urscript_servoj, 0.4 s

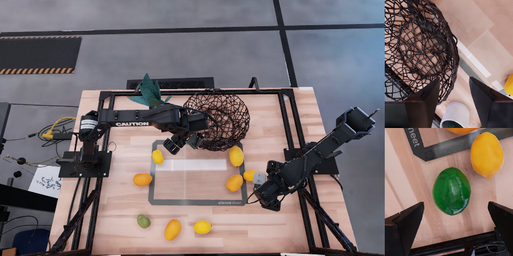R joints 36 84 54 -61 0 52, -135 -274 99, 1 -1 -100, 96 -28 1, 79. L joints 4 113 106 -70 -10 51, 63 39 180, 21 -21 -96, -67 68 -29, 38. Camera -292 23 1014, 42 0 -91, -1 -100 -1
servoj([0.6287, 1.4598, 0.9508, -1.0650, 0.0048, 0.9064]) # right
rq_move(3) # right
servoj([0.0770, 1.9754, 1.8447, -1.2133, -0.1801, 0.8900]) # left
rq_move(134) # left

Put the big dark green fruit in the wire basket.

servoj([0.6329, 1.5558, 0.8023, -0.8149, -0.0002, 0.8931]) # right
rq_move(0) # right
rq_move(131) # left
